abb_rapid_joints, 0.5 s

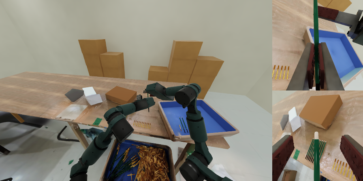R joints 155 -117 70 89 6 -93 -136, 640 -83 280, 67 52 -52, 17 -80 -58, 50. L joints -114 -124 153 -104 27 82 -60, 567 -70 261, 72 -55 -43, -25 -78 58, 3. Base. Camera 154 0 611, 85 0 -53, 0 -100 0
T_ROB_R: MoveAbsJ [154.7,-117.3,70.4,89.0,6.2,-93.1,-136.3], vmax, fine, tool0;
T_ROB_R: g_MoveTo 50.5;
T_ROB_L: MoveAbsJ [-113.9,-123.8,153.4,-103.7,26.7,82.2,-60.3], vmax, fine, tool0;
T_ROB_L: g_MoveTo 3.4;
Set_base [0.0,0.0,0.0];

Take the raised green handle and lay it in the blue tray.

T_ROB_R: g_MoveTo 0.0;
T_ROB_L: MoveAbsJ [-113.9,-123.8,153.4,-103.7,26.7,82.3,-60.3], vmax, fine, tool0;
T_ROB_L: g_MoveTo 0.0;
